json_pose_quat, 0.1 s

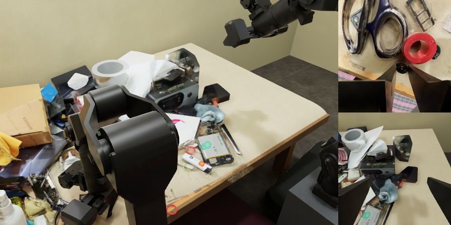R 356 -255 286, 76 -1 -65, -2 -100 -2, 86. L 270 220 18, -2 1 -100, 44 -90 -2, 16. Camera -146 352 587, 65 -48 -58, -59 -80 0
{"right": {"position": [0.356, -0.255, 0.286], "rotation": [0.003, -0.907, 0.014, -0.421], "gripper": 0.086}, "left": {"position": [0.270, 0.220, 0.018], "rotation": [0.008, -0.974, -0.225, 0.009], "gripper": 0.016}}

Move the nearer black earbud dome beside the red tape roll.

{"left": {"position": [0.269, 0.220, 0.016], "rotation": [0.010, -0.975, -0.223, 0.008], "gripper": 0.012}}
